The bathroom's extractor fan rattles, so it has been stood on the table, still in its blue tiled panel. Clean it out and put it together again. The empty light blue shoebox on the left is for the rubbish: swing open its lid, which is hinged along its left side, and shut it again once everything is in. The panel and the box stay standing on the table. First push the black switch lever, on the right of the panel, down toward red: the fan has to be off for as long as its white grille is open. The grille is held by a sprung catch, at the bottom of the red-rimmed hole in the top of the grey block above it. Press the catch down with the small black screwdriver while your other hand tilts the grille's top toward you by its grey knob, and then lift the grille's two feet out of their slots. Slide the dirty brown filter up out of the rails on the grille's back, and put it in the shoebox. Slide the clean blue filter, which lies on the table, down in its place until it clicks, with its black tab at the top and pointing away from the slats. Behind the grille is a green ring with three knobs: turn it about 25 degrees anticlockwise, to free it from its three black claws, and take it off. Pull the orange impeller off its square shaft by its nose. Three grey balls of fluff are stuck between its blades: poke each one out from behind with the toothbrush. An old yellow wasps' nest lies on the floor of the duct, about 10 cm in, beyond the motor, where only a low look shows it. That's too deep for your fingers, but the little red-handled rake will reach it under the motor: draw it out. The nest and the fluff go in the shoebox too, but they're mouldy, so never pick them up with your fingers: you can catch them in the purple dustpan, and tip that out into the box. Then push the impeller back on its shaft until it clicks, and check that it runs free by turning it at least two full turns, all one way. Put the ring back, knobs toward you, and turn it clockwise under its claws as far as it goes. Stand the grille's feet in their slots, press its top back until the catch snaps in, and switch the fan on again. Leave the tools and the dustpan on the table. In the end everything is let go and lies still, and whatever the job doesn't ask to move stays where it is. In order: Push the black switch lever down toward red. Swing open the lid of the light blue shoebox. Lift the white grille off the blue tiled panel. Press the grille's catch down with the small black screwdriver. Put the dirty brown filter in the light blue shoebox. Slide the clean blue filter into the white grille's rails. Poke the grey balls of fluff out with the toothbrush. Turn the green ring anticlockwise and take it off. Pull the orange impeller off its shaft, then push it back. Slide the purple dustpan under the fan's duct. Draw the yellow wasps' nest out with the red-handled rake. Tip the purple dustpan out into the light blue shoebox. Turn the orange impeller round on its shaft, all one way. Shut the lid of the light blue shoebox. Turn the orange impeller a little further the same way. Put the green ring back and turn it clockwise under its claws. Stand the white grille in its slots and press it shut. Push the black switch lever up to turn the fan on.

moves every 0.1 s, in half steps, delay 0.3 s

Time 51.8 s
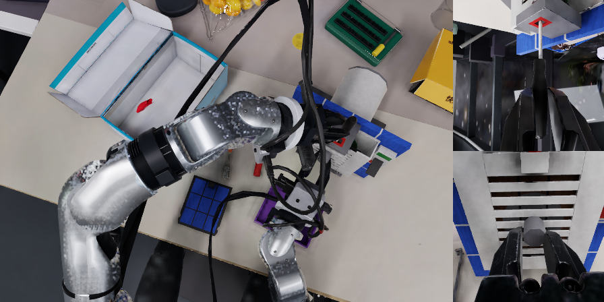C573 R545672301550501587587499450018e534692222 L543637302583553515482501598012e466613272

L508502503
L506506504
L503508503
L501510504
L501514502
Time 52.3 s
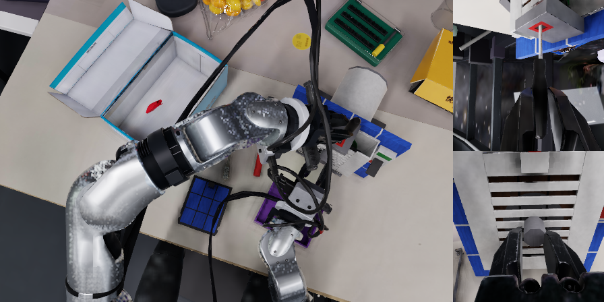C573 R545672301550501587587499450018e534692222 L545639302583554514482501598012e468614272

L501516502
L500522500
L500500500500500500490
L500500500
L500496500
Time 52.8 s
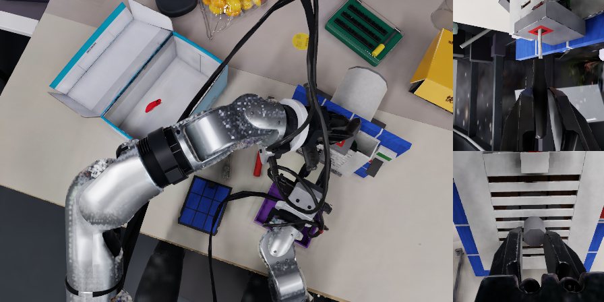C573 R545672301550501587587499450018e534692222 L545640302584552514483501598012e467615273

hold
hold
R499498498506500498490
R498498494511500496490
R497498493516500492490
R496498491516500492490
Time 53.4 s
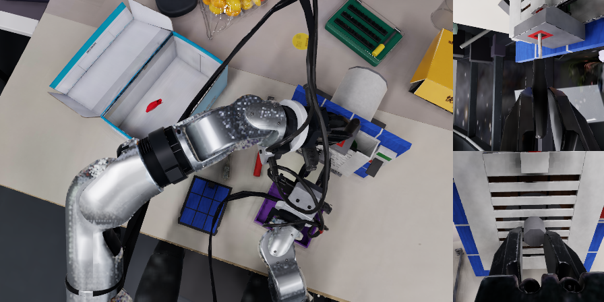C573 R545672301550501587587499450018e534692222 L545641302584553514483501598012e467615273

R496500489515500490490 L502496499
R496500489515500490490 L502496499
R494500490516500492490 L502496499
R494500490516500492490 L500496500
R496500489516500492490
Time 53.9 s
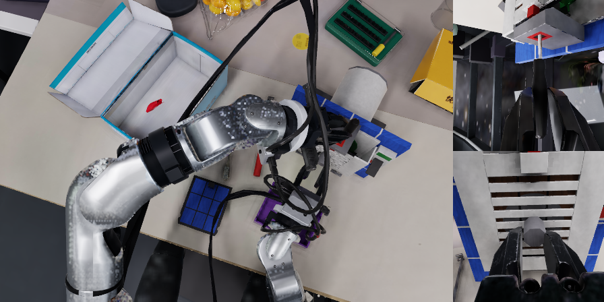C573 R544673300549491587587500451018e534692219 L545641302584553514482501598012e467615273

R496500489515500490490
R496500491512500493490
R497500493507500495490
R498498494
R499498496
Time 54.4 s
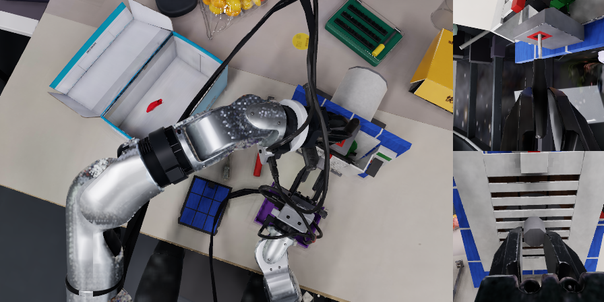C573 R543673299548479585587500451018e535693216 L545641302584553514482501598012e467615273

R499498496
R499498496
R499498496
R499498496
R499498496
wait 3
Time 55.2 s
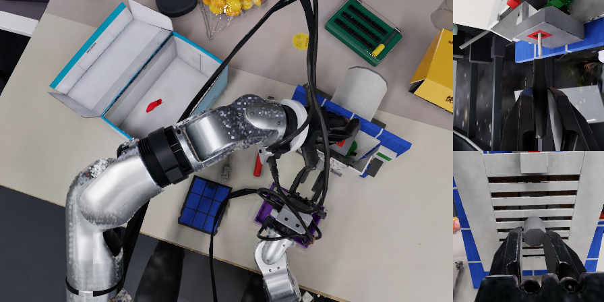C573 R543673298548477585587500451018e535693215 L545641302584553514482501598012e467615273

L500480500
L499462498
L500450500
L498452501
R500490500 L497476503
R497482499 L494498507
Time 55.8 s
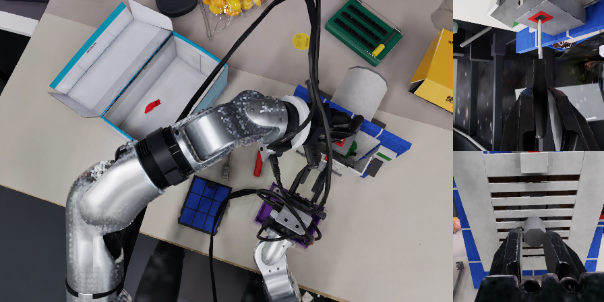C573 R543673298548476585587500451018e535693215 L546636302584552514483501599012e468614272

R500486500 L468510506488488507490
R501492502 L441510504478478511490
R492496486 L422516498469470514490
R483496468 L421526490465472516490
R473496453 L420536486463472516490
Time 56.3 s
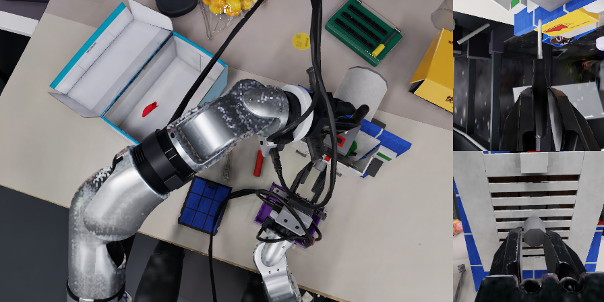C573 R542671298548476585587500451018e535693215 L543629303584552517479503598012e469611269

R470496451 L420542486463472516490
R479494469 L423550485462472517490
R490496487 L426556486461474515490
R487490499505500485490 L427560483461474515490
R475484501508500471490 L429560483461474515490
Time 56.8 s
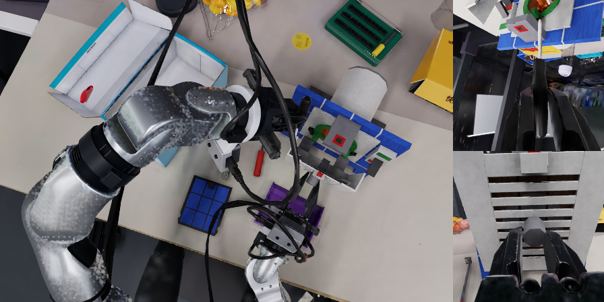C573 R538670290548476585587500451018e534694210 L524631304575562524455521587012e457609268

R468478500510502460490 L434564479461474515490
R469478497509504458490 L436566480458474514490e460518501
R476478492507508457490 L440568478458474512490e462520502
R481478490506508455490 L444564477459474512490
R488482485503510454490 L447566474459476512490
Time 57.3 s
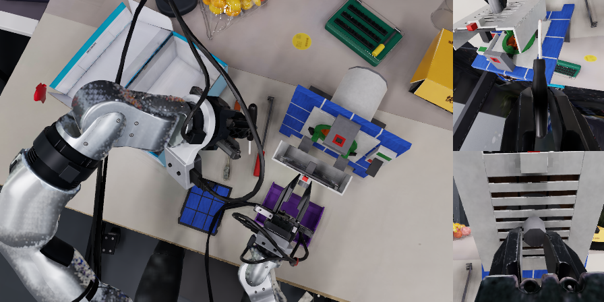C573 R534666289543464583586488451018e535693210 L508640303564573523435536567012e447610267

R491482482502510454490 L449564475459474512490
R492484480502508456490 L451564474458474512490
R494480479505506457490 L451562474457474510490
R494484479507504457490 L452562476459474510490
R494482479509502456490 L452562476459472510490e468534502
